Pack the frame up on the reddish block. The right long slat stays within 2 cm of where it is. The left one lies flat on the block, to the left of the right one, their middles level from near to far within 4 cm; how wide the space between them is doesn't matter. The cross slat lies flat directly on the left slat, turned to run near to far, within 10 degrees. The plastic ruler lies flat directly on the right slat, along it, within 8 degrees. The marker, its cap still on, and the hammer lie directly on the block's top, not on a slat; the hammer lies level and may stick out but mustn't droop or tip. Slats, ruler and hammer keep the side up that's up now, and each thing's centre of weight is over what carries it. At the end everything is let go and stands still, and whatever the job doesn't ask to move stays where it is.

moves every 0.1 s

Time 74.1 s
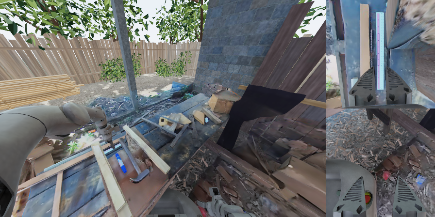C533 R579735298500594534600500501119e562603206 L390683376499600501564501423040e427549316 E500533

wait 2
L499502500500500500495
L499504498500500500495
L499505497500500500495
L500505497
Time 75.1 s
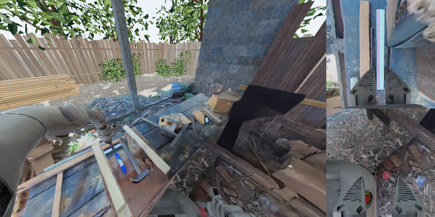C533 R579735298500594534600500501119e562603206 L389684375499600501564501424034e426549316 E500533

L501505500
L503505500
L503505500
L503505499
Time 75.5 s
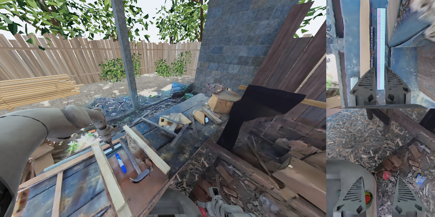C533 R579735298500594534600500501119e562603206 L388685375499600501565501424033e427551316 E500533

L503506499
L503507499
L503508499
L504509499
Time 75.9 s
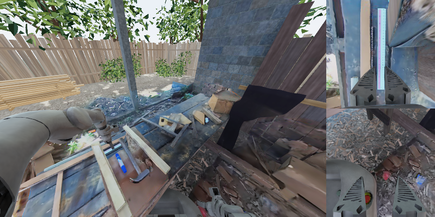C533 R579735299500594534600500501119e562603206 L388685376499600501565501424032e428553315 E500533

L504509498
L503508497
L503508497
L503508497e502507500
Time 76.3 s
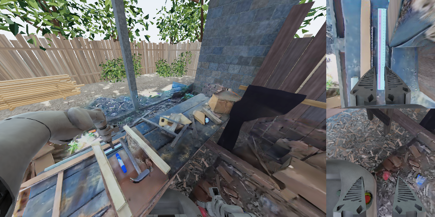C533 R579735299500594535600500501119e562603206 L388685376499600501565502424031e428553315 E500533

L503508497
L503508497
L503508497
L503508497
L503508497
L502508496
L502508496
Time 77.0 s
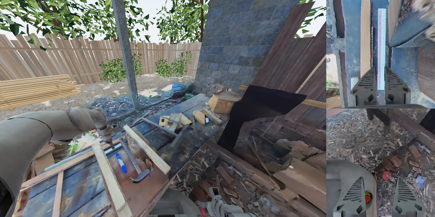C533 R579735299500594535600500501119e562603206 L388685376499600501565502424031e429554315 E500533

L503508496
L502508496
L502508496
L502508496
L499504494499499500505e494493502
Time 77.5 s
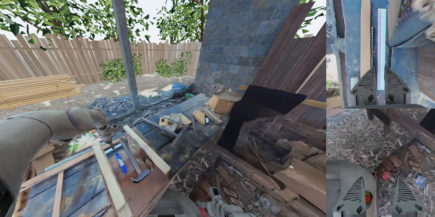C533 R579735299500594535600500501119e562603206 L389685376499600502565502424032e428553316 E500533

L496499491499498500505e487481503
L494497490
L494498492
L497500498
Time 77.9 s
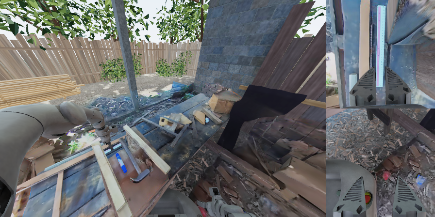C533 R579735298500594534600500501119e562603206 L387684373499600501566501425035e425547316 E500533

L497501498
L497501498
L497501499
L497501499
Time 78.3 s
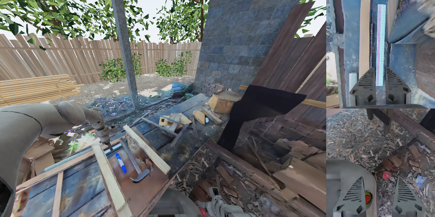C533 R579735298500594534600500501119e562603206 L386684372499600501566501425035e424547316 E500533

L497502498
L497502498
L498501499
L499502500
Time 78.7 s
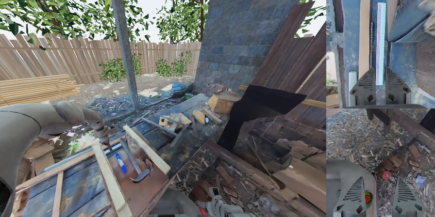C533 R579735298500594534600500501119e562603206 L385684372499600501566501425035e423547316 E500533

L499503501
L499504500
L501505499e498505499
L502506499
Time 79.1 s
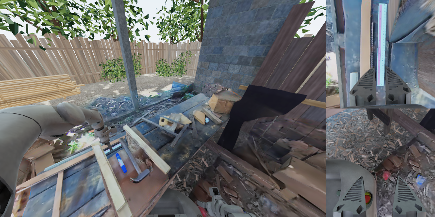C533 R579735298500594534600500501119e562603206 L385685373499600501566502425035e423548315 E500533

L499506496
L499506496
L499505496
L499505496
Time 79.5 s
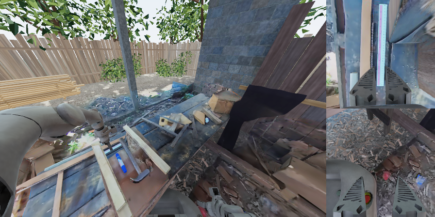C533 R579735298500594534600500501119e562603206 L385685373500600502567501425035e423548315 E500533

L499505496
L499505496
L499505496
L499505496
L499505496
L499505496
L499505495
L498505495
